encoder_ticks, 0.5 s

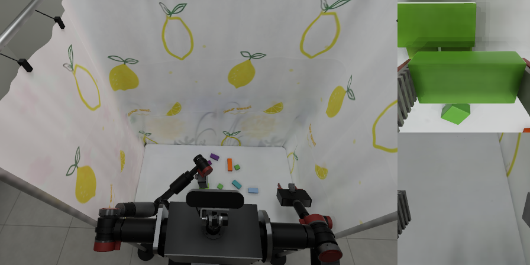R joints 65 -70 -69 -135 27 63 1, 309 -415 153, 77 -2 -63, -2 -100 1, 70. L joints -108 -118 139 -81 0 108 -145, 360 29 61, 0 -12 -99, 100 1 0, 57. Camera -142 24 1337, 56 4 -83, 4 -100 -2
2789,1246,1261,512,2354,2764,2056,70,817,702,3626,1132,2044,3272,400,57

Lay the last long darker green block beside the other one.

2789,1246,1261,512,2354,2764,2056,70,854,705,3673,1111,2051,3273,362,50
